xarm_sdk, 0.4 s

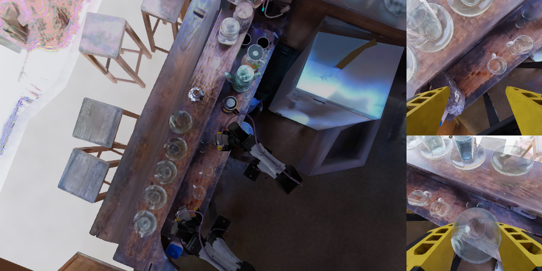R 265 -225 225, 54 40 -74, 56 -83 -4, 57. L 208 207 241, 35 -22 -91, -50 -86 1, 94. Camera 321 -142 1590, 3 -5 -100, -85 -52 0
right.set_servo_cartesian([264.8, -224.9, 225.0, -176.9, -42.1, 32.0])
right.set_gripper_position(510)
left.set_servo_cartesian([208.4, 206.9, 241.5, 179.2, -24.2, -30.0])
left.set_gripper_position(844)

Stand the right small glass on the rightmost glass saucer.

right.set_servo_cartesian([272.1, -225.6, 242.1, -179.8, -44.5, 34.5])
right.set_gripper_position(449)
left.set_servo_cartesian([208.3, 206.8, 241.5, 179.2, -24.2, -30.0])
left.set_gripper_position(848)
